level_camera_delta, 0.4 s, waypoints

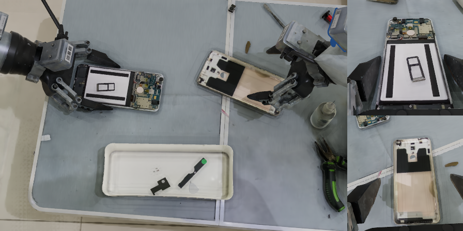R 151 813 366, -57 79 24, 41 1 91, 88. L -94 865 364, 86 50 -11, -12 -1 -99, 79. Camera 872, 1 94 34, 100 -1 0

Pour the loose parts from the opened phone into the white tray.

R500500500500500500501 L500493500500500500474
